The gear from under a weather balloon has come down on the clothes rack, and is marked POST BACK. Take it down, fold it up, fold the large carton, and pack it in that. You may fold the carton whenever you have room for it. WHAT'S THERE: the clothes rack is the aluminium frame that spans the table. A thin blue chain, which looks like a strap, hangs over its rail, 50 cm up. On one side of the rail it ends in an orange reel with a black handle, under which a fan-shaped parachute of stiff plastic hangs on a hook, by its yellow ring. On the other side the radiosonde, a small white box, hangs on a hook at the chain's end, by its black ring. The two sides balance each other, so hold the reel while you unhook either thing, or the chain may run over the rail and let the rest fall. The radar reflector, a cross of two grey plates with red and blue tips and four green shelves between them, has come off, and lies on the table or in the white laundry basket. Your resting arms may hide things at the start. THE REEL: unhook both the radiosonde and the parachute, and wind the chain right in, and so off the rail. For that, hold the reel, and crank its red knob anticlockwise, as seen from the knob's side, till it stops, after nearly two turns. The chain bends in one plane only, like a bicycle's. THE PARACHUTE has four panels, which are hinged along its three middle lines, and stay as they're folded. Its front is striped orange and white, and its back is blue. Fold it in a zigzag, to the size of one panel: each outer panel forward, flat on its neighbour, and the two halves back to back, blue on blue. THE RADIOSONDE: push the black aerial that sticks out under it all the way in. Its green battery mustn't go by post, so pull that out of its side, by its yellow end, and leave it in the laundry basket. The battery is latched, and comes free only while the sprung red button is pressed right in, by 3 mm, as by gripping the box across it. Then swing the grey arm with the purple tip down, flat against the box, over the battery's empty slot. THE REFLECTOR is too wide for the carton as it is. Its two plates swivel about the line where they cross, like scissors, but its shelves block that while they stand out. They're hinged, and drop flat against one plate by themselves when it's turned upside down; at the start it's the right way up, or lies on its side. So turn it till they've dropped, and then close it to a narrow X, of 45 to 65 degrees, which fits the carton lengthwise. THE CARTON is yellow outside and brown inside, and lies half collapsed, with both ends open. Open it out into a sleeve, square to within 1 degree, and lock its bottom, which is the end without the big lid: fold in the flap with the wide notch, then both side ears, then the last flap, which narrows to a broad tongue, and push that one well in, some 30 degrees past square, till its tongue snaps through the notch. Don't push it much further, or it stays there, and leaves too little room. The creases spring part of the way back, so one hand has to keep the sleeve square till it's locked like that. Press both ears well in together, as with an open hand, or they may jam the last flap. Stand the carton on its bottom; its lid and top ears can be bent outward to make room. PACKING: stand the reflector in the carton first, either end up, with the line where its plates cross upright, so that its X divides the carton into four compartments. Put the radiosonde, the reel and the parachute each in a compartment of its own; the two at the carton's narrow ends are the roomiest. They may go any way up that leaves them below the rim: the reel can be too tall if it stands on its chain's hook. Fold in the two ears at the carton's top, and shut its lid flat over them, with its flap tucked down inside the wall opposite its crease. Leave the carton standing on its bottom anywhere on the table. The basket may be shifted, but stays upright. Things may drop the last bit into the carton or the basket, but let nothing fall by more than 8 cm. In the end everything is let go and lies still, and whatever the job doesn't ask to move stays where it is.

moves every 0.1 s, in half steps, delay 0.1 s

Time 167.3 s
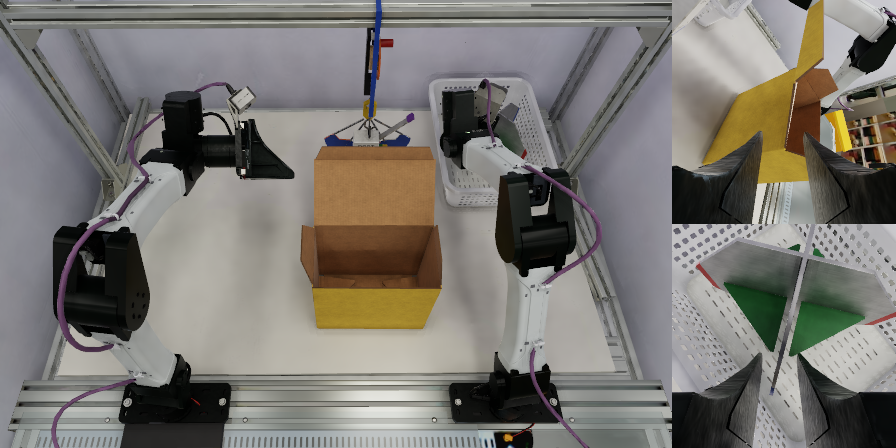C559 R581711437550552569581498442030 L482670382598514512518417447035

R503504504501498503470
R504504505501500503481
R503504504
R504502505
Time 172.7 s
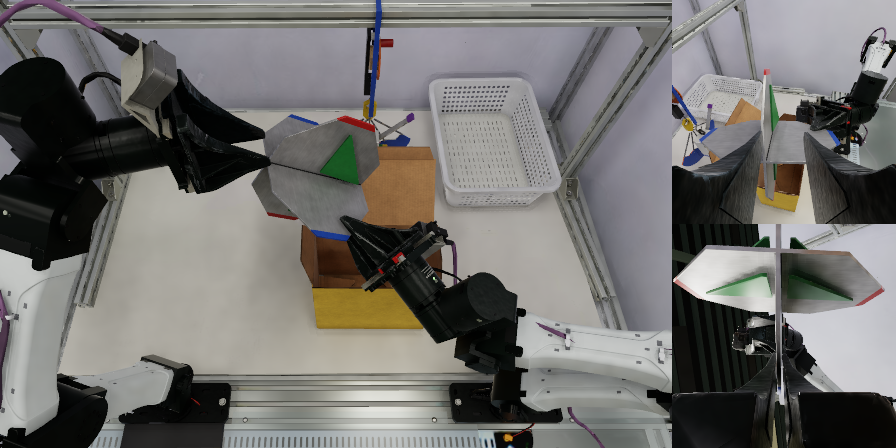C559 R503628332439468572443581488003 L482600340597500525525499403035

R526464475508490520498
R518478478506492514498
R514484478506492510498
R513486480506492510498
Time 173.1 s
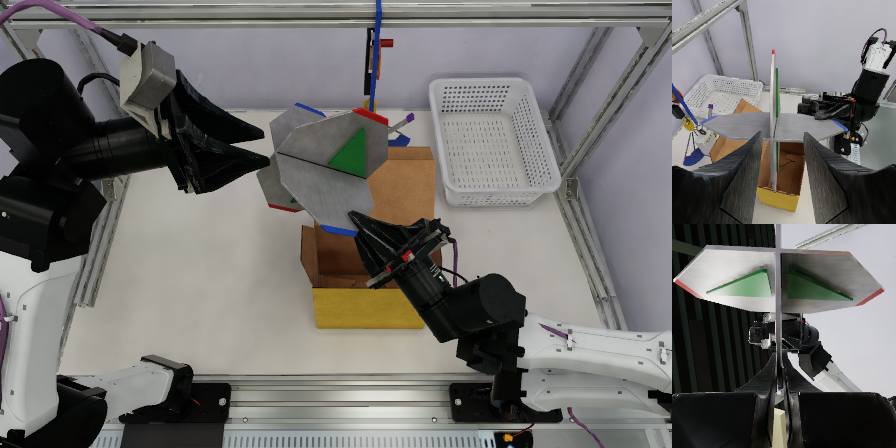C559 R505624332441463571438578489003 L482600340597500525525499403035

R511488479504492509498
R510490480504492509498
R510490480505492507498
R510490480505492507498
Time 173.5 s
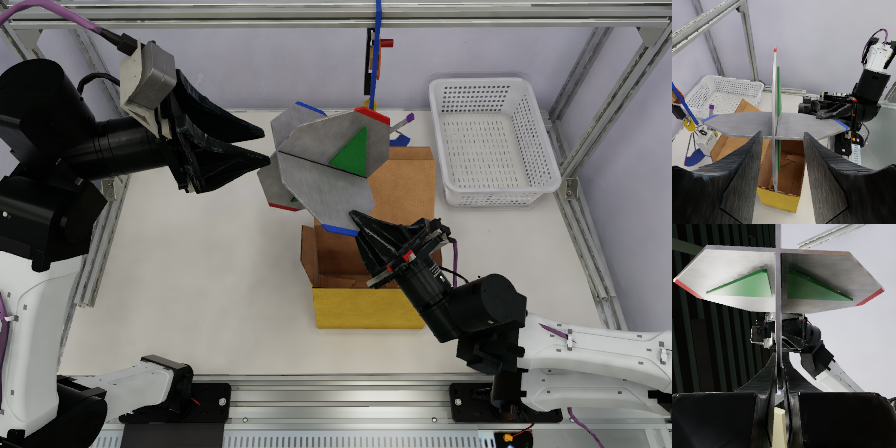C559 R505624331441462571438577489003 L482600340597499526526499403035

R510492480505492507498
R510492480505492507498
R510492480505492507498
R510492480505492507498
R510492480505492507498
R509492482503492506498
R506492485502494505498
R503494490501496503498
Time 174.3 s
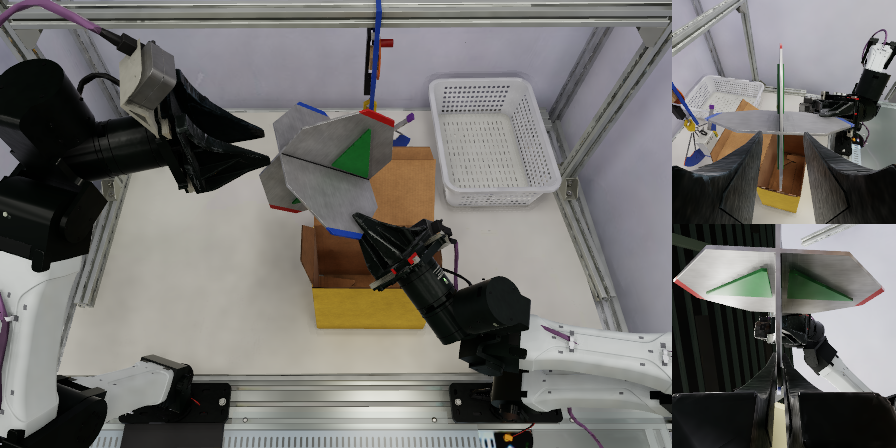C559 R507623330440460570436576489003 L482600340597499526526499403035

R498500495
R496502498
R496502498
R498502499
hold
L511496501502498501500
L522492500505496503500
